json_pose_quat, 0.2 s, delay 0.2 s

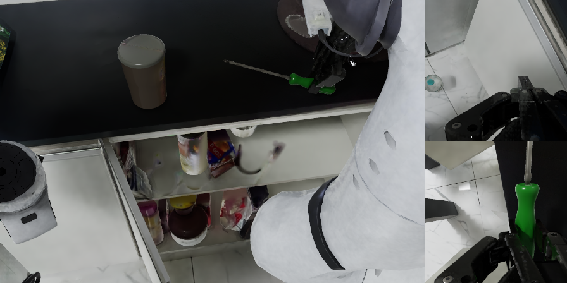R 421 -399 452, 3 32 -95, 94 -33 -8, 25. L 378 216 410, 52 20 -83, 74 -59 32, 0. Camera -122 -2 1096, 57 -18 -80, -31 -95 -1
{"right": {"position": [0.421, -0.399, 0.452], "rotation": [0.123, -0.808, -0.567, -0.107], "gripper": 0.025}, "left": {"position": [0.378, 0.216, 0.410], "rotation": [0.036, 0.845, 0.449, 0.288], "gripper": 0.000}}

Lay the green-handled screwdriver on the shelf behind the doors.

{"right": {"position": [0.350, -0.410, 0.417], "rotation": [0.151, -0.755, -0.554, -0.318], "gripper": 0.000}}
